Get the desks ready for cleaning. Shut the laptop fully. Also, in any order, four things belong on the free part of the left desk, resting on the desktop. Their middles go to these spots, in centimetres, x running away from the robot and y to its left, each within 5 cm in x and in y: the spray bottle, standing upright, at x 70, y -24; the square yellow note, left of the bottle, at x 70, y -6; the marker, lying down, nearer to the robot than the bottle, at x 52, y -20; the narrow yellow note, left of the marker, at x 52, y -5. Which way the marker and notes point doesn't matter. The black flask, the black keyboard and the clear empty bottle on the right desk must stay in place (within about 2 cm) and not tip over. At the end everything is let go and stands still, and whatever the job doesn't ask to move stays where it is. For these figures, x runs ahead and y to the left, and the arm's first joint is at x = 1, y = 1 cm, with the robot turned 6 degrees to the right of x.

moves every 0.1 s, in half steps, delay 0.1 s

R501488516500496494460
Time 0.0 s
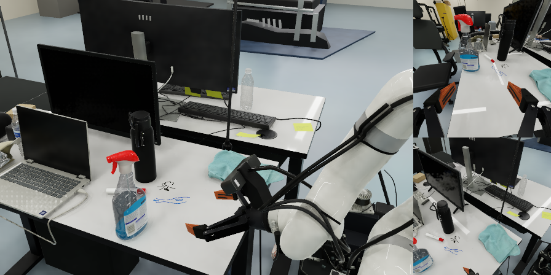C530 R493677460418533546549500587152

R502476531500492489460
R499454551505490487460
R499450557505486485460
R496450556505484485460
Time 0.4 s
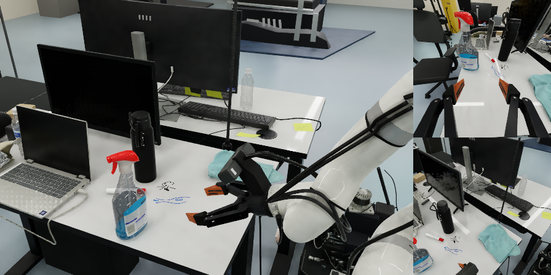C530 R493673465418543538539494592097

R496452556505484487460
R490458551503482486471
R489462549503482483484
R480460549505480482495
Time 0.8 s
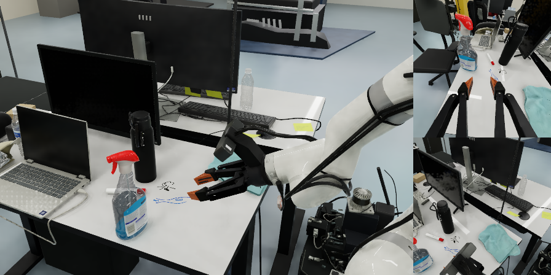C530 R491666473419552526524489596053

R475460546505478482500
R466462546506474480500
R458464543506472478500
R448466541508472473500
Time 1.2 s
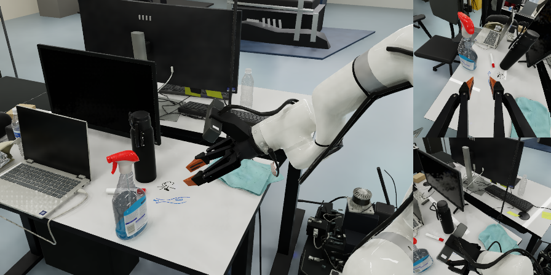C530 R486660481424564513503483599052

R437468538509470472500
R423474532509468469500
R416480530509470466500
R406488529512474466500
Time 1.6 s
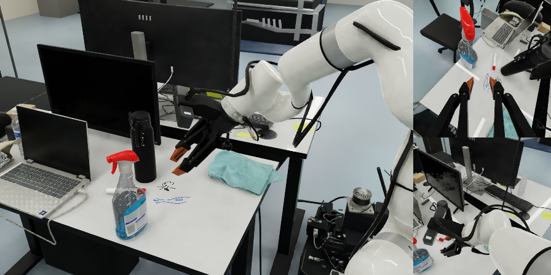C530 R476657486438579503480480596052

R403496526514476465500
R402508522512478464500
R400514523512482464500
R405528527512488466500
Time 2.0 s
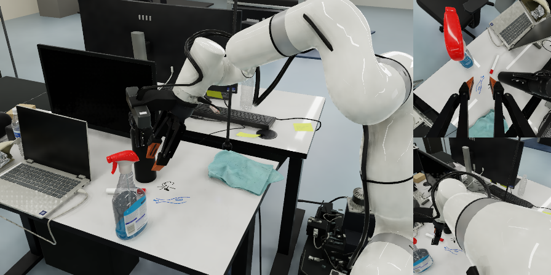C530 R457659491465594503457481589052

R409536529514492468500
R419548533514496468500
R423554535515498469500
R435566545515502472500
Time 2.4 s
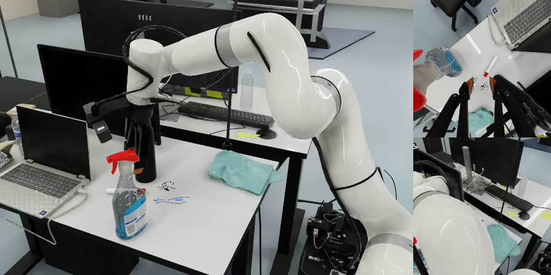C530 R443668498488599512451484585052

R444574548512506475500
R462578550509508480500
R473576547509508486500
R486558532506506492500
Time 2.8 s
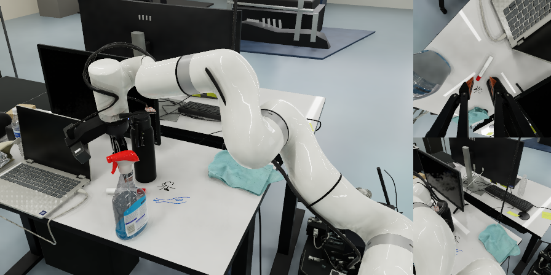C530 R436683508504598520453485587052

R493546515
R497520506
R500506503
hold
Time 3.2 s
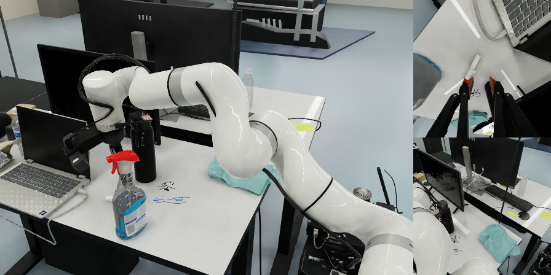C530 R435688510506598520453484587052

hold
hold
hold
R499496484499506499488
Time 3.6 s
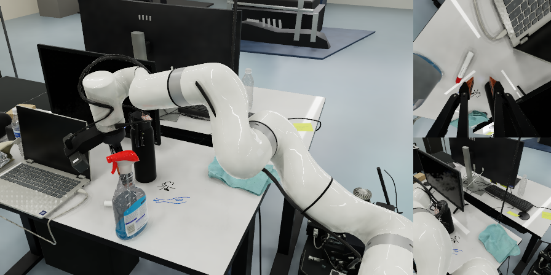C530 R435688510506598520453484587052

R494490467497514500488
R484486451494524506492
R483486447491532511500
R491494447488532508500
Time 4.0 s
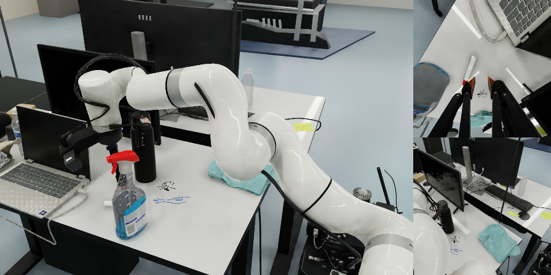C530 R433687502506599515470487594041

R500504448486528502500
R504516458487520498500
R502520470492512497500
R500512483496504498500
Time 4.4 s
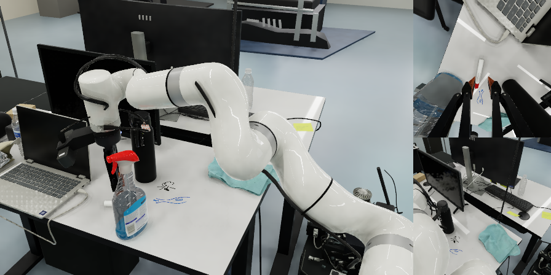C530 R434688495507600507485494599041

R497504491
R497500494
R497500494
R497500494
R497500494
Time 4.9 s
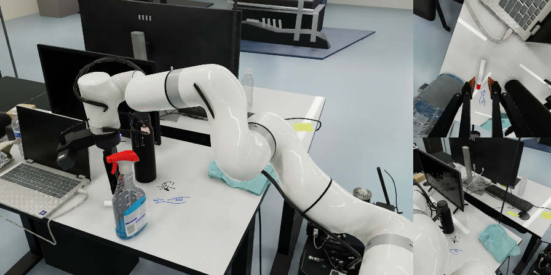C530 R434689494507600506486495599041

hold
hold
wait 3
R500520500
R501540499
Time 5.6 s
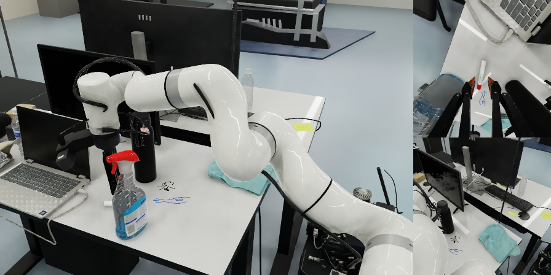C530 R433690493507600506485495599041

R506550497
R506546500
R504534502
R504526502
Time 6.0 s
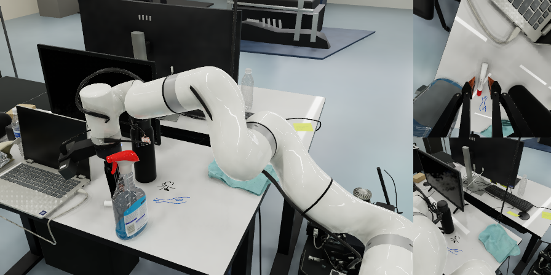C530 R433698493507600506485495599041

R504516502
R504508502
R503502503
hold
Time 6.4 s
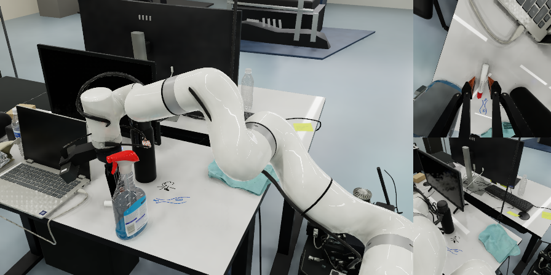C530 R434700493507600506485496599041

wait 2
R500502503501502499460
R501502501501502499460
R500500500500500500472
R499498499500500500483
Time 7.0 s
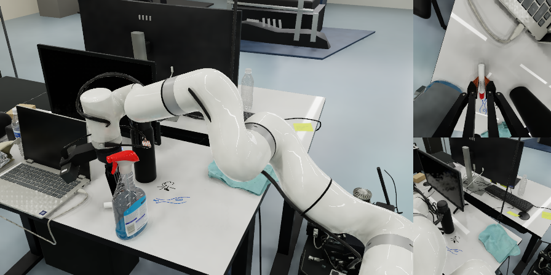C530 R434701493508600506486495599017

R499498499500500500483
R499498499500500500483
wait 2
R503482506
R505466511503500500490
R532462531508504500490
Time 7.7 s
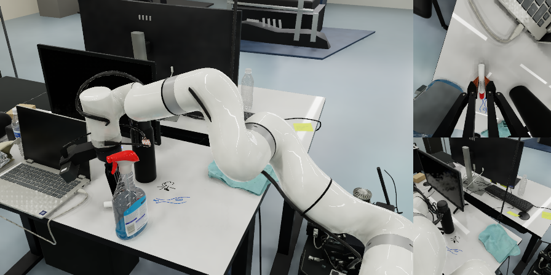C530 R434698494508599506485495599017

R561466547510506499490
R597478541509508497490
R615492528507510496490
R633496509502510496490
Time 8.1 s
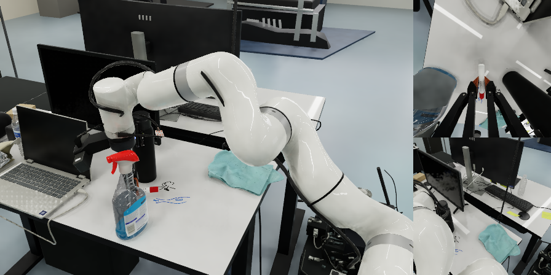C530 R450692502509599513491488599017

R640498497497512497490
R643498488496514498490
R642498481493514498490
R636502475490514501490
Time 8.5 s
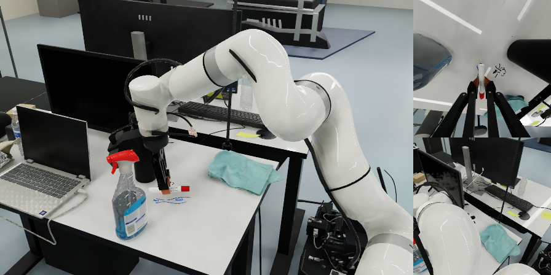C530 R476692500511599510499490600017

R631506475489514503490
R612516479489514503490
R592524484490514501490
R560530490493508501490
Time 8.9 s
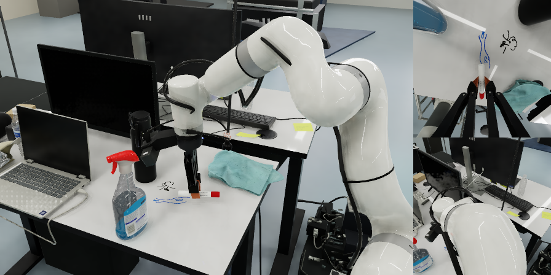C530 R498694496509600501509498600017

R534532495496504501490
R517528498
R511524500
R506516500
